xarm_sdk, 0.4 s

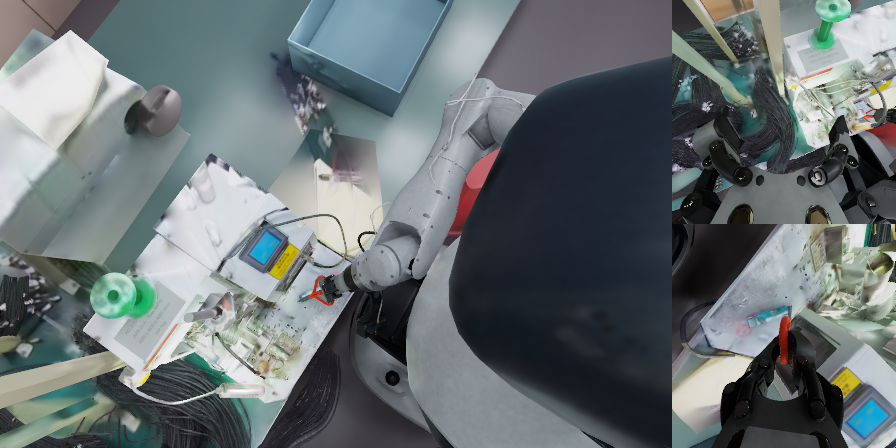R 249 82 89, 35 46 -81, 49 65 58, 9. L 357 450 373, 76 -30 -57, -38 -92 -1, 121. Camera 227 76 975, 9 -15 -98, -86 -51 0
right.set_servo_cartesian([249.3, 81.9, 89.2, 144.5, 0.3, 143.1])
right.set_gripper_position(66)
left.set_servo_cartesian([356.6, 450.1, 372.7, -178.7, -54.9, -23.4])
left.set_gripper_position(850)

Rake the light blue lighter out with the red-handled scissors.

right.set_servo_cartesian([243.8, 67.9, 117.0, 140.8, -0.5, 148.5])
right.set_gripper_position(0)
